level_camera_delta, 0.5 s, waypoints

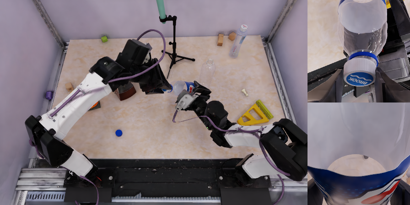R 115 782 494, -48 6 87, 60 -71 37, 61. L 10 666 430, 60 71 36, 76 -65 1, 29. Camera 952, -4 87 48, 100 4 0

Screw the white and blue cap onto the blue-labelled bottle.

R502500500500500500460 L507509504505506503471
